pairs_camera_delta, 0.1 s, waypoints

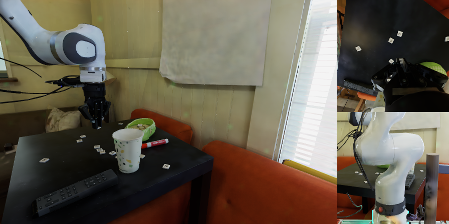R -276 50 655, -5 96 27, 45 -22 87, 17. Camera 301, 4 -97 -26

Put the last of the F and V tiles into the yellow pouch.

position x=+5 y=-2 z=-4 rotation rx=-0.6 ry=-1.1 rz=-0.6 grip=-17
